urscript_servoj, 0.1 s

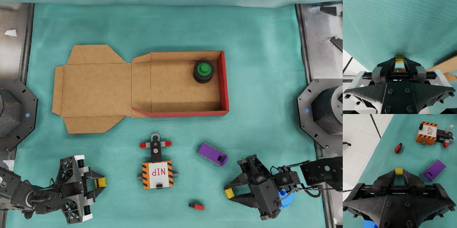R joints 46 12 58 40 -30 -17, -213 -167 20, -25 69 -68, 94 34 0, 23. L joints -47 8 46 45 29 83, -187 193 17, 7 -40 -91, 98 21 -1, 23. Camera -140 10 680, 21 -2 -98, -1 -100 2
servoj([0.8058, 0.2133, 1.0105, 0.6963, -0.5254, -0.2921]) # right
rq_move(166) # right
servoj([-0.8265, 0.1482, 0.8070, 0.7810, 0.5055, 1.4416]) # left
rq_move(166) # left

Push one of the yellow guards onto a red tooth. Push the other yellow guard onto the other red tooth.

servoj([0.8063, 0.1589, 1.0166, 0.7577, -0.4908, -0.3641]) # right
rq_move(220) # right
servoj([-0.8265, 0.1484, 0.8070, 0.7820, 0.5055, 1.4393]) # left
rq_move(223) # left
